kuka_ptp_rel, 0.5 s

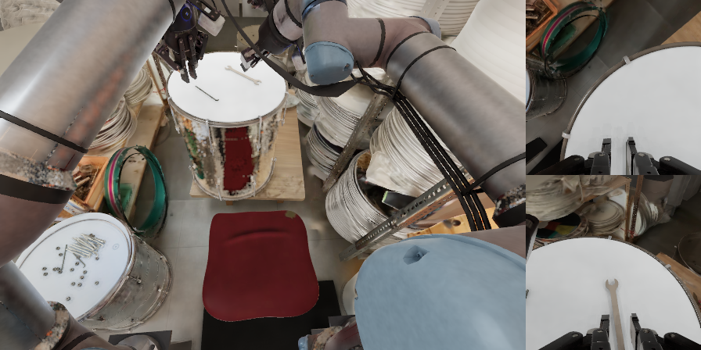R joints 94 -81 81 -124 -65 150, 661 -17 454, 47 45 -76, 68 -74 -1, 24. L joints 62 -69 49 -69 -88 108, 610 138 453, 1 3 -100, 70 -72 -2, 19. Camera 68 -1 771, 57 -7 -82, -7 -100 4

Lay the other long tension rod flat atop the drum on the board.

R: PTP_REL {A1 -6.72, A2 -17.49, A3 12.26, A4 6.81, A5 -9.48, A6 10.97}
R: GRIP(24.3)
L: PTP_REL {A1 7.46, A2 -15.92, A3 20.27, A4 -4.83, A5 -0.66, A6 13.49}
L: GRIP(18.3)
